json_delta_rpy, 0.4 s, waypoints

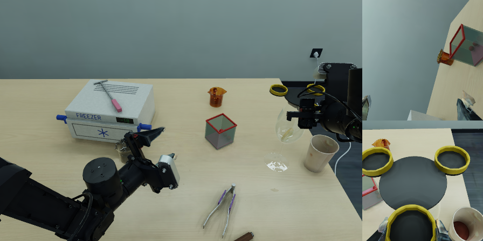R 411 -267 253, 86 1 -51, 0 -100 -2, 42. L 395 66 162, 79 -62 5, -16 -28 -95, 81. Camera -34 30 605, 76 0 -65, -1 -100 0

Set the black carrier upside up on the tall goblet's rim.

{"right": {"position": {"x": 2.9, "y": -2.9, "z": -12.1}, "rotation": {"roll": -0.5, "pitch": -1.9, "yaw": -1.0}, "grip": 0.00}, "left": {"position": {"x": 2.7, "y": 48.5, "z": -48.6}, "rotation": {"roll": -17.6, "pitch": 28.6, "yaw": 10.4}}}
